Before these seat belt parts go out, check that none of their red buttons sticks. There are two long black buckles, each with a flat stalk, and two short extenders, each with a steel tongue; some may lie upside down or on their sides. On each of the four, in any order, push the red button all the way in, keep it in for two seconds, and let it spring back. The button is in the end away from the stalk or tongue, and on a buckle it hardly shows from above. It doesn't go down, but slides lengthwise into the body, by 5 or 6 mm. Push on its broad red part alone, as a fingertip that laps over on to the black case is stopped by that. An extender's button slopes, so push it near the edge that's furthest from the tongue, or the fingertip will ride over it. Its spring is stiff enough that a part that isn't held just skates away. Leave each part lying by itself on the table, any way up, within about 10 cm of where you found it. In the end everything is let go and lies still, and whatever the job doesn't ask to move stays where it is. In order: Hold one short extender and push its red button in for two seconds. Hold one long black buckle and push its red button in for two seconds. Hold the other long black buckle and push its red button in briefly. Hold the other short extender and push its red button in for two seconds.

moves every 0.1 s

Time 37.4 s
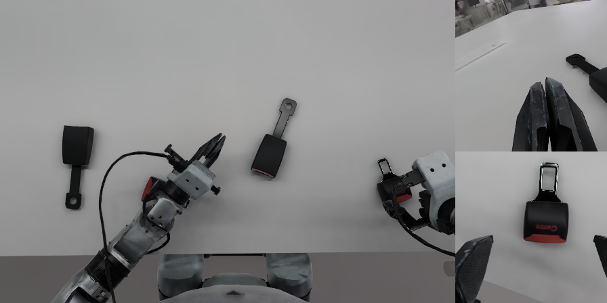C582 R577666253486596525594505535081e582599204 L496661280562509578574527439000e439645209

hold
R499500501e500501501
R496501505502498501500e500503501
R492502510504495503500e500507502
R487504514506491505500e500511503
R481505518508487506500e500515505
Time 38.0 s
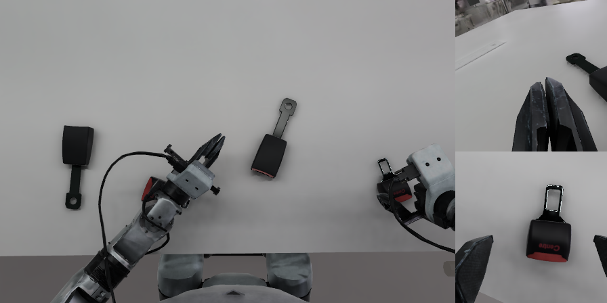C582 R573666258479593531591506541081e582603205 L496661280561509578574527439000e439645209

R474506520509483507500e499518507
R466506521510478507500e498521510
R458506520510473507500e497522514
R450505518510468507500e495523518
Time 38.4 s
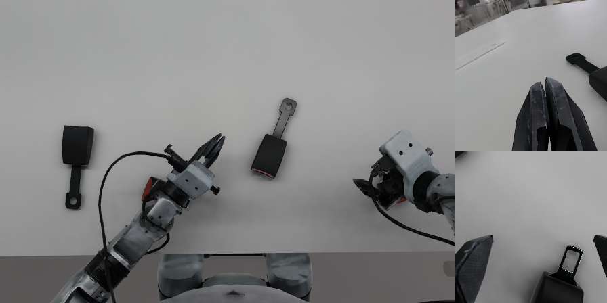C582 R560666268461585536575507565081e581610210 L496661280561509578574527439000e439645209

R443504514510463505500e493523523
R439503508510458503500e491521527
R437502501510453500500e489518531
R438503494510449497500e486515534
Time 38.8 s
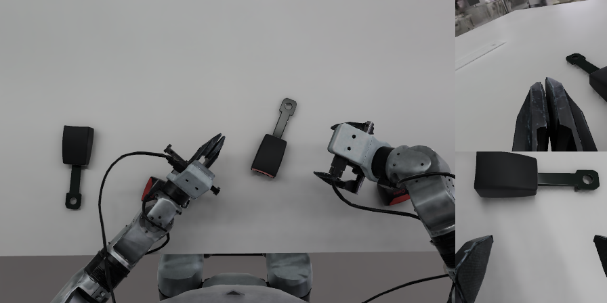C582 R538666273442578523533497594081e578618220 L496661280561509578574527439000e439645209

R443504488510446492500e484512536
R451506483510445488500e482507537
R462507481511446483500e480502537
R473508481511447480500e479498535
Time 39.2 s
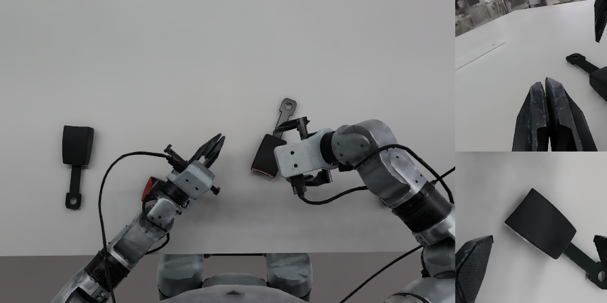C582 R520666270448585496467484593081e572620234 L496661280561509578574527439000e439645209

R484509485512450477500e478495533
R493508491512454476500e479493530
R501506496512460475500e480491526
R505503501512466476500e482490522
